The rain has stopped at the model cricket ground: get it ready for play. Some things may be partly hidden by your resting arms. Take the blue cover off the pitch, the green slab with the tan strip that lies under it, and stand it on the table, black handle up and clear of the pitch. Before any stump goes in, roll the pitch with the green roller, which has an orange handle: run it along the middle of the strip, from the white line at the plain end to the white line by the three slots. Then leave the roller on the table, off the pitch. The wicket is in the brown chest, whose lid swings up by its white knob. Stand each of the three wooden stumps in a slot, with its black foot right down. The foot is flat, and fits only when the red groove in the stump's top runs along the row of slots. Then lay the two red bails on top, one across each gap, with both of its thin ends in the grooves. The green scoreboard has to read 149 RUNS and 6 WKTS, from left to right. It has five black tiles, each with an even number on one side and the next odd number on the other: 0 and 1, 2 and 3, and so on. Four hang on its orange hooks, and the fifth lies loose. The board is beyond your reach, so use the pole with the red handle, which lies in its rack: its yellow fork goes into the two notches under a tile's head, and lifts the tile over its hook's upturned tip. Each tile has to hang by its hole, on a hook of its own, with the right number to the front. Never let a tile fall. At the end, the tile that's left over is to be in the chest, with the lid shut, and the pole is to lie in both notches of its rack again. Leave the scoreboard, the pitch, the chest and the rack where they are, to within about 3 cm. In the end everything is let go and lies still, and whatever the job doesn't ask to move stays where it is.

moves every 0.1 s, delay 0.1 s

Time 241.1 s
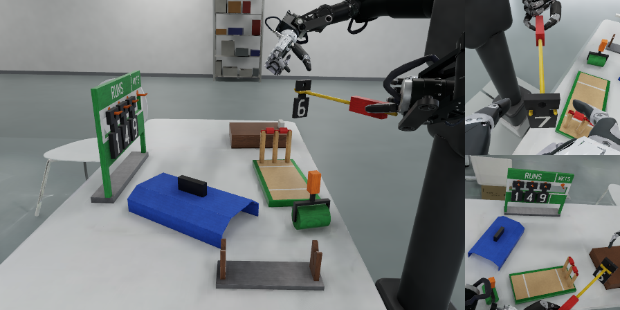C520 R546526495543552426414500450065e608479556 L578540441453540579587507549020e590495332

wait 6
R495500514506503503500
R490500528512506505500
R492498521508504504500
R493498520508504504500 L493498510501493500490
R490500527512506506500 L485497521501485500490e491509509
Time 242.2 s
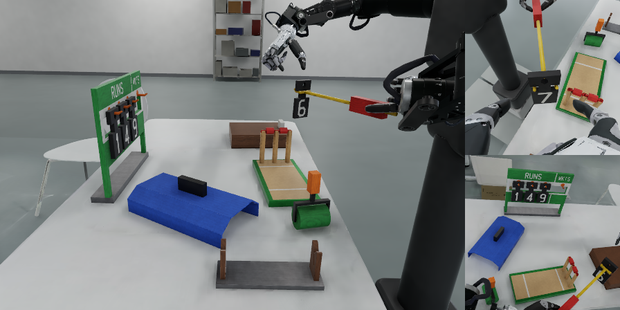C520 R542526505534565432410502456065e612476557 L574540444446540574582507556020e589497333

R491500528514507507500 L485496526502484500490e489517513
R493500524514507506500 L483495527502485501490
R495501520513506506500 L481499524502486500490
R497502518512506506500 L478500522502487500490
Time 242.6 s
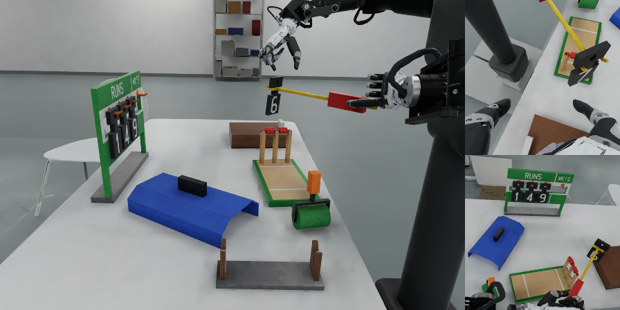C520 R539527515521580445406501466065e617473558 L564539453429538560567507574020e585504339

R499501511508504504500 L484501515501491499490
R499501511509504504500 L483501513501493499490
R499503513512505506500 L472503513500491500490e501523515
R500501509508504504500 L481502510500495500490e505521510
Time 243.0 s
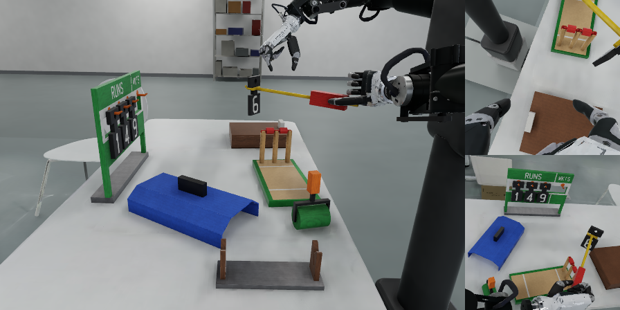C520 R539528519513588455404499471065e621471559 L555538458422537551557507582020e583510344

R500502509508504504500 L486508508501496498490
R499504512511505505500 L473507509501493500490
R501502508508503503500 L480503508500495500490
R501502508508504504500 L481501509500495500490e504517513
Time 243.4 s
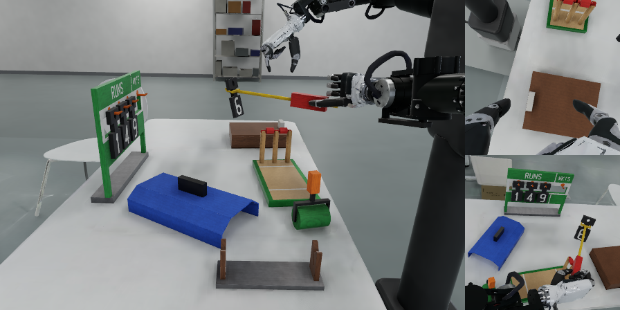C520 R538530524504594467403497478065e625469560 L545541461419537545550507586020e583518350

R499504512512506506500 L471503510500493500490e505522518
R501504508508504503500 L484509508500495498490
R502502501 L483505508501495500490
L472505510500493500490
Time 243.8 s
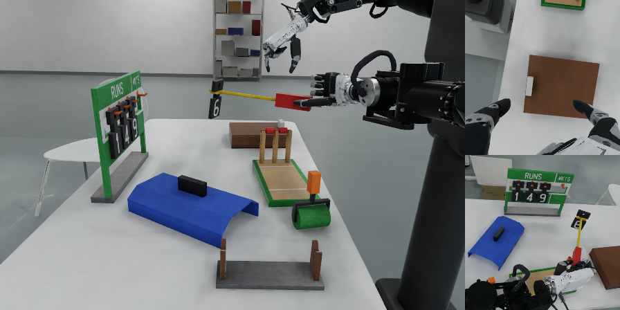C520 R538530527499597476402494482065e626468560 L537543463416538538544506590020e583522355

L479502508500495500490e504515517
L480501509501495501490e507517519
L476510510500493499490
L482505508500495499490
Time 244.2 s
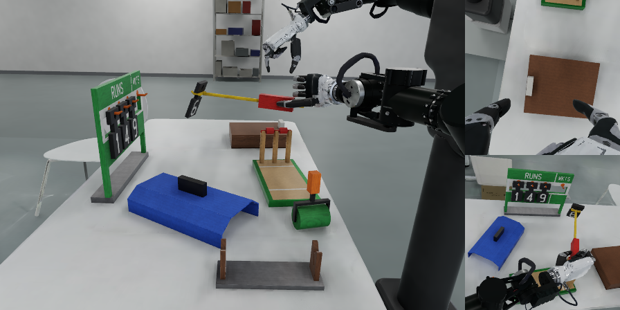C520 R538531527499597476402495482065e627468560 L526545466412538530534507594020e583527363

L480501509501496500490
L471503510500493500490e499508526
L480501508500495500490e502508521
L486505511501496499490
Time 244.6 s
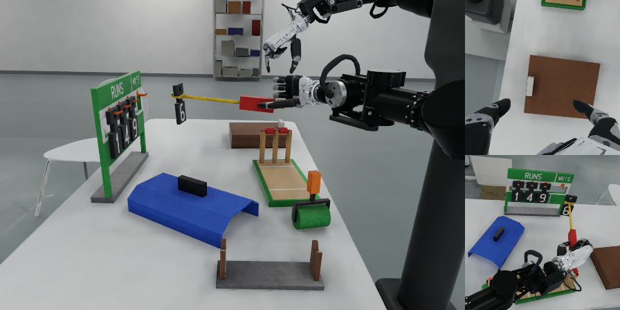C520 R539531527499597476402495482065e627468560 L517545469410538523528506596020e582528371

L478506508500494500490
L479501509500495501490
L483499508501497501490
L485499505501498500490
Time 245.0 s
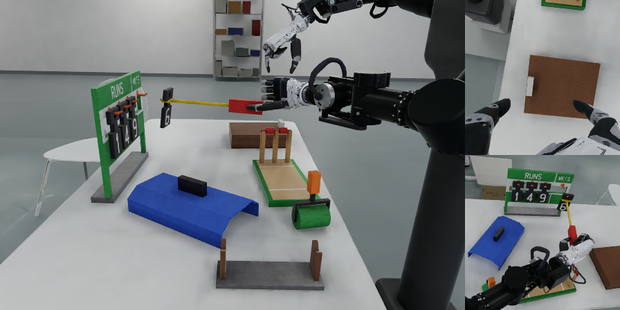C520 R539531527499597476402495482065e627468560 L509547472409538517520506598020e580529378

L487500504500498500490
L490500503
L494499502
L494499501
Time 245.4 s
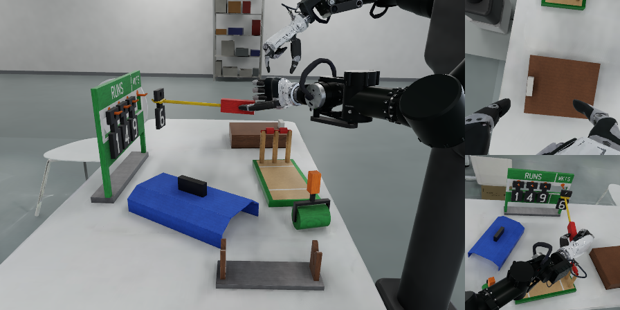C520 R539531527499597476402495482065e627468560 L505548473409538515519506598020e579528381

L493499501
L493499501
L494499500
L494499500
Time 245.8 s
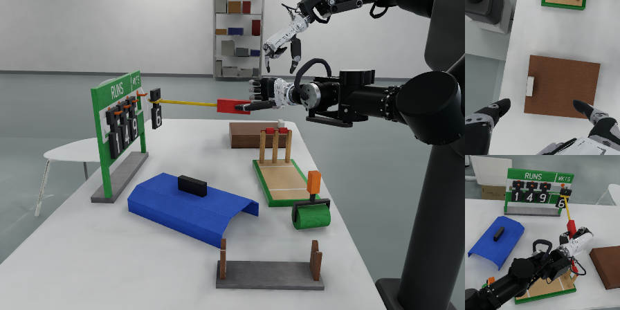C520 R539531527499597476402495482065e627468560 L502548473409538515519506598020e578527382

L495499500
L498499500
hold
hold
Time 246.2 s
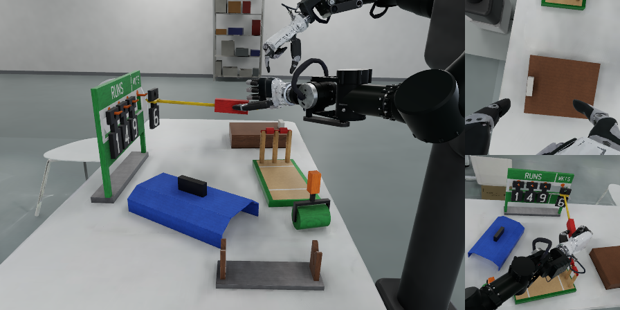C520 R539531527499597476402495482065e627468560 L501548473409538515519506598020e578526383

hold
hold
hold
hold
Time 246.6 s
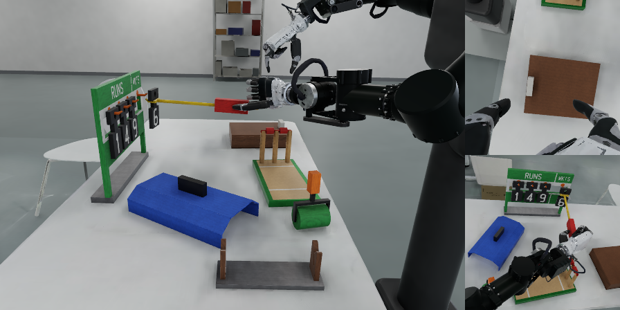C520 R539531527499597476402495482065e627468560 L501548473409538515519506598020e578526383

hold
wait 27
L497500503501498500490
L494500505502498501490
L494500505
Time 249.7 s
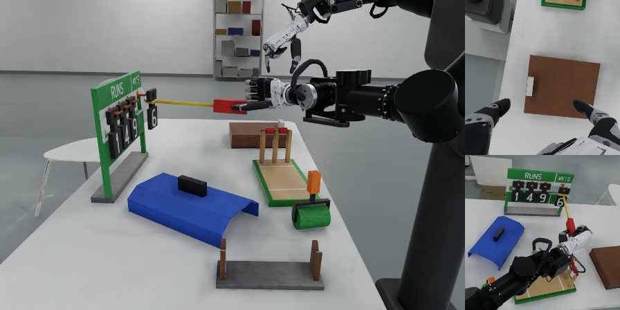C520 R539531527499597476402495482065e627468560 L500548474408537514517505598020e578526384

L493499503
L495498502
L498498500
L499499497
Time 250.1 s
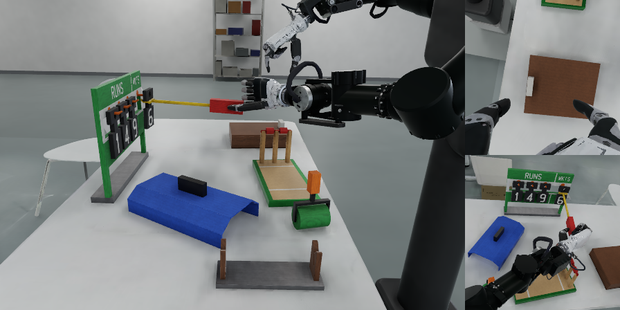C520 R539531527499597476402495482065e627468560 L498548474408537514517505598020e577526385

L498500496
L497501499
L496501503
L497499504
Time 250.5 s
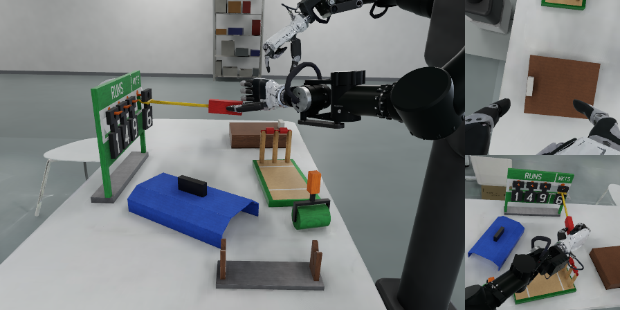C520 R539531527499597476402495482065e627468560 L497549473408537514517505598020e577526385

L499497504
L500498502
L500499502
hold
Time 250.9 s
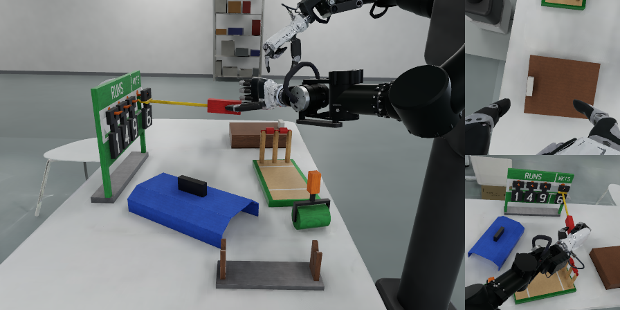C520 R539531527499597476402495482065e627468560 L496548473408537514517505598020e576525386

hold
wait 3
L497500500
L493501500
L491501500
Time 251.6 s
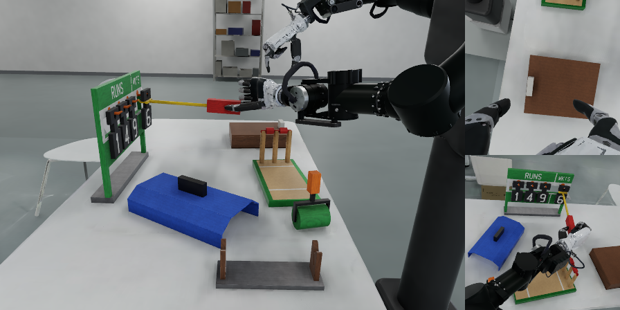C520 R539531527499597476402495482065e627468560 L495548474408537514517505598020e576525387

L491500501
L495503501
L499506500
L501509500
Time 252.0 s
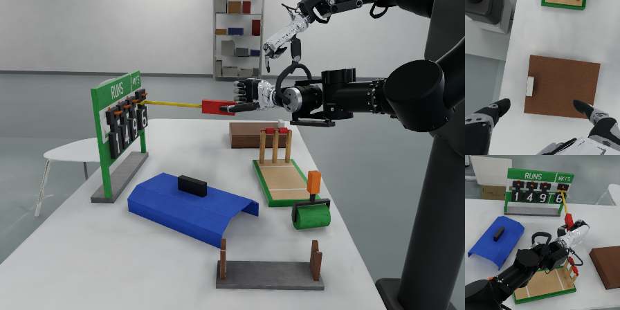C520 R539531527499597476402495482065e627468560 L493549474408537514517504598020e575524389

L501510501
L503508501
L504501499
L507501499
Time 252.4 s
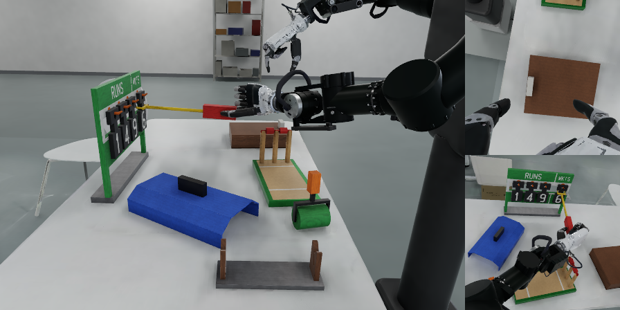C520 R539531527499597476402495482065e627468560 L494551475408536515517504598020e575524389

L507504498
L506504498
L506504498
L504504497
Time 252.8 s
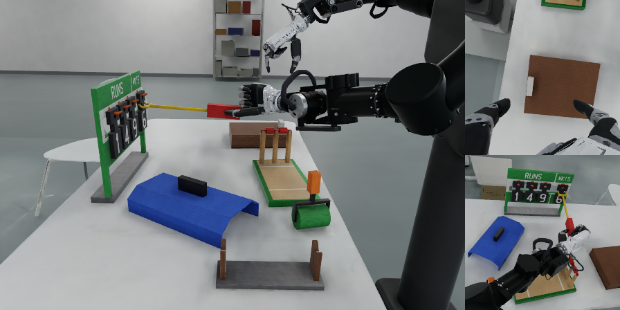C520 R539531527499597476402495482065e627468560 L497552475408537515517504598020e576525388

L504504497
L505503498
L506503498
L504502498
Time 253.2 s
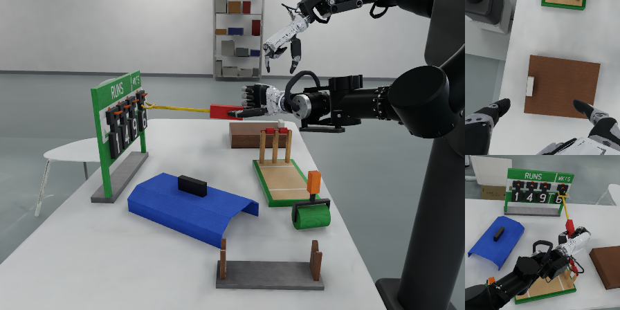C520 R539531527499597476402495482065e627468560 L499552475408537515517504598020e577526387

L502502498
L500501498
L500502498
L500502498e504504501
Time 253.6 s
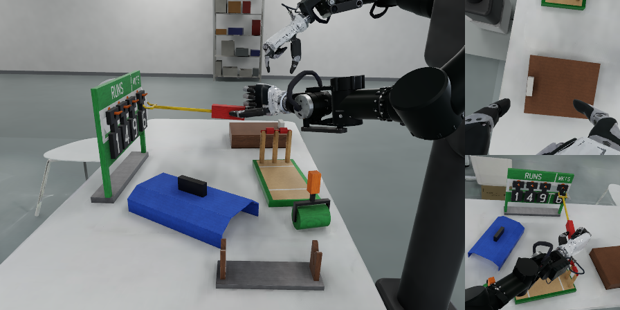C520 R539531527499597476402495482065e627468560 L499552474408537514517504598020e577526386

L500502499
L503503501
hold
hold
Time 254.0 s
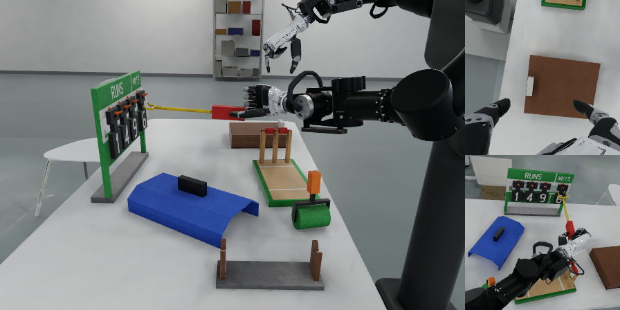C520 R539531527499597476402495482065e627468560 L499552474408537515517504598020e578527386

L499501498
hold
hold
hold
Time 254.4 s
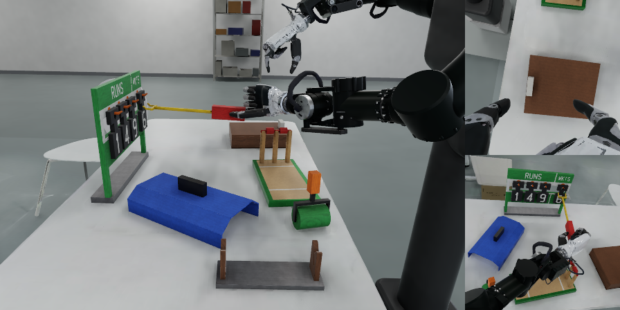C520 R539531527499597476402495482066e627468560 L499552474408537514517505598020e579528385

hold
L511498496
L522496491
L517496478499499499490
L507496466498499498490
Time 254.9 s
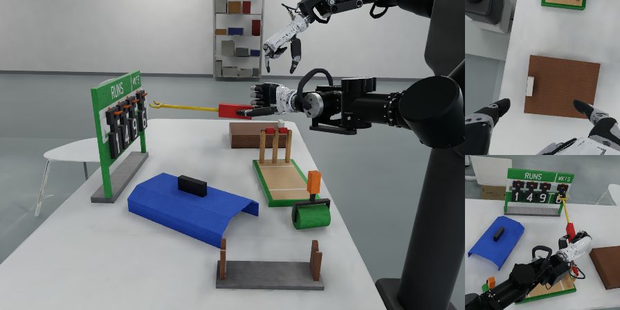C520 R539531527499597476402495482066e627468560 L506550469408538514517505598020e581529378

L502494462498498498490
L503495462497498498490
L503495462497498498490
L503495462497498498490e515502473
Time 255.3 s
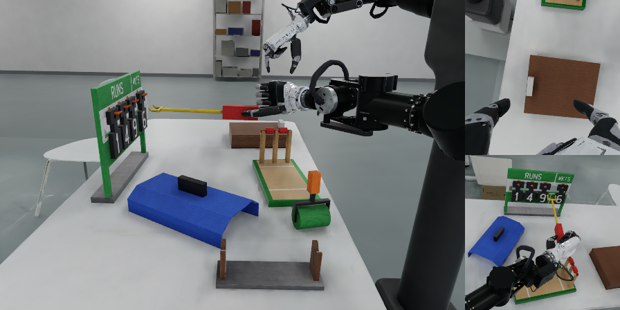C520 R539531527499597476402495482066e627468560 L507548456409541511515507599020e584529367

L502498462497499498490e518504476
L505504464498499497490
L504503463497498497490
L503503463497499498490
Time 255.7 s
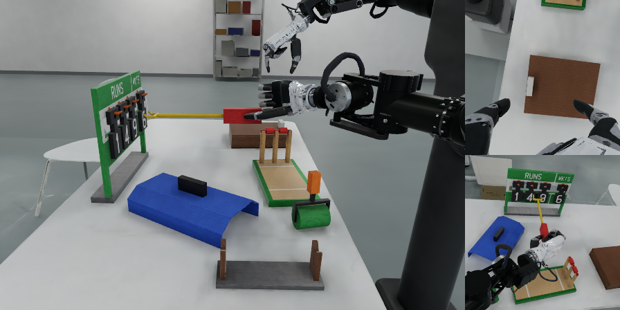C520 R539531527499597476402495482066e627468560 L508547441411544508514510599020e590529357

L501504463497499498490e518500481
L501506462497498498490e520502484
L504510465497499497490
L502509464497499497490
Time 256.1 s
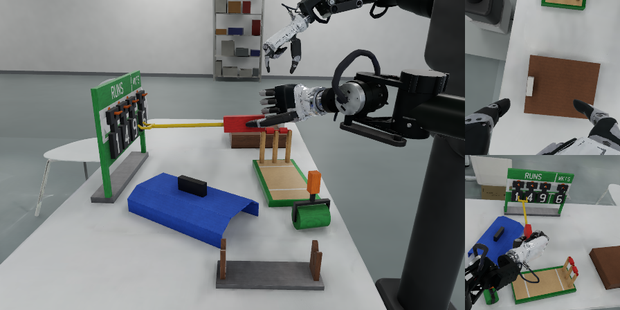C520 R539531527499597476402495482066e627468560 L509548426412547505513513598020e596527349

L501506463497499498490
L502506463498499498490e519498487
L501506462497498498490e520501490
L505512466497498497490
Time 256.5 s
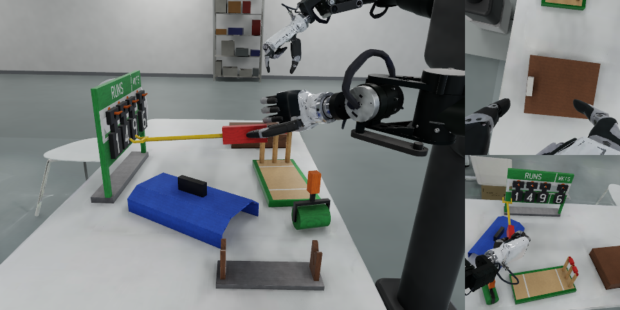C520 R539531527499597476402495482066e627468560 L509550411413549502511517598020e602524342

L503508465498499497490
L502507463497499497490
L501506462497498498490e512492489
L503507464497498498490e513493490
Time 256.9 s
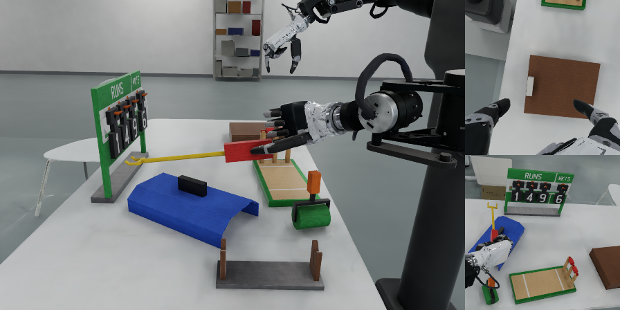C520 R539531527499597476402495482066e627468560 L509552397414551499510519598020e607521337

L507511465497499497490
L506508464498499497490
L507508464497498497490
L509509465497498498490
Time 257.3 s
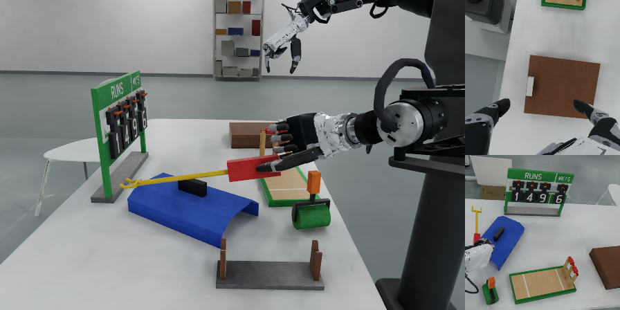C520 R539531527499597476402495482066e627468560 L512555383416554496509522597020e612517333

L511509466497498498490
L512510466497498497490
L511510469497499497490
L509509474498499498490e504481490
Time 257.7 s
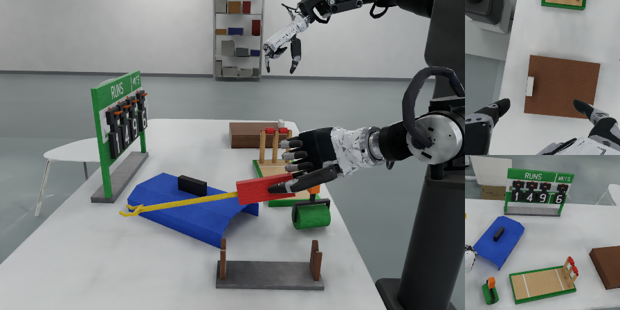C520 R539531527499597476402495482066e627468560 L516559370418557492509525596020e616512329

L507506479e502481491
L503501484498499500490
L503506492
L502510496
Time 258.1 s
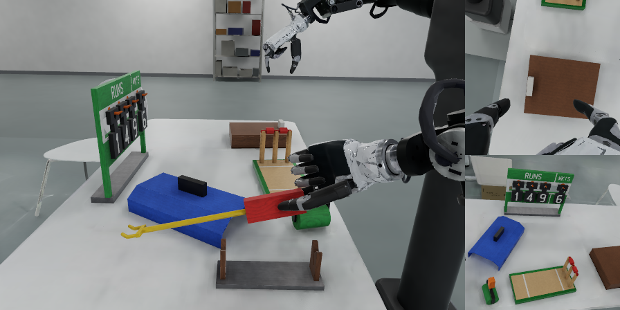C520 R539531527499597476402495482066e627468560 L519562364418557491508527596020e617508327

L502510497
L501508498500500499490e496495498
L501506498e495492497
L496499496
